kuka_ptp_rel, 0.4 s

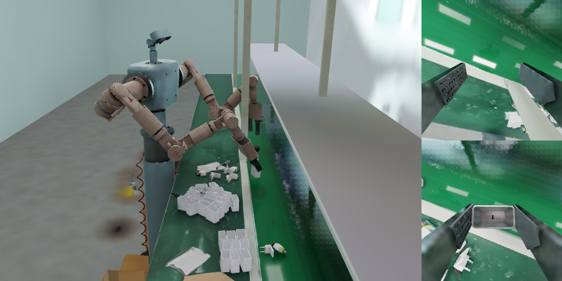R joints -49 99 65 -77 16 88 -7, 564 -29 103, 39 32 -86, 62 -79 -2, 56. L joints -128 -106 85 -105 24 137 -29, 440 422 130, 6 0 -100, 66 -75 4, 82. Camera 942 -1739 873, -32 88 -34, 94 34 0

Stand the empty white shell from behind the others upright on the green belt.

R: PTP_REL {A1 2.70, A2 12.80, A3 -7.49, A4 16.32, A5 -13.50, A6 -8.51, A7 22.14}
R: GRIP(51.2)
